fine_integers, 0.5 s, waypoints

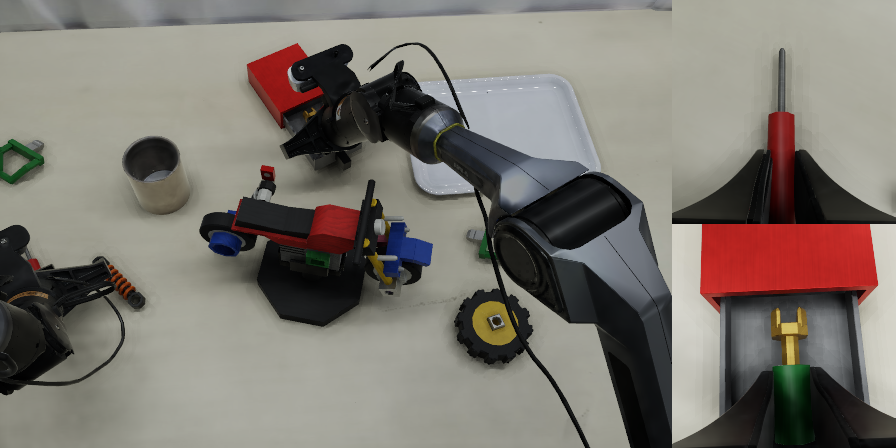R 518 -12 27, 47 26 -84, 49 -87 0, 19. L 305 338 17, 59 32 -74, 47 -88 -1, 14. Camera -6 20 737, 47 -5 -88, -4 -100 4
51789,-1213,2705,-27949,-7265,-8127,1852,30451,33790,1750,-26879,-6652,-10431,1427

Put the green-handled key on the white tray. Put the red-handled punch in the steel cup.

51390,-2818,7667,-28005,-7194,-8103,0,30639,33782,5606,-26853,-6636,-10520,0
